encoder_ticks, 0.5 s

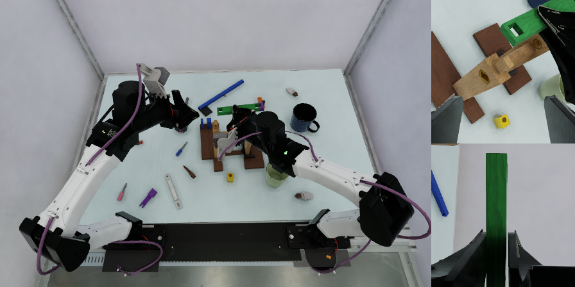R joints 43 76 48 14 0 -84, 341 -35 254, 71 67 -23, 23 8 97, 12. L joints -25 64 70 -28 16 -21, 289 106 324, 68 -64 -36, -48 -76 44, 58. Camera -185 7 961, 50 2 -87, 0 -100 -3
2536,2910,2596,2207,2043,1092,12,1766,2781,2848,1728,2235,1806,58

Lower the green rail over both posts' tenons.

2620,2923,2470,2477,2122,1023,0,1770,2776,2860,1722,2257,1792,59
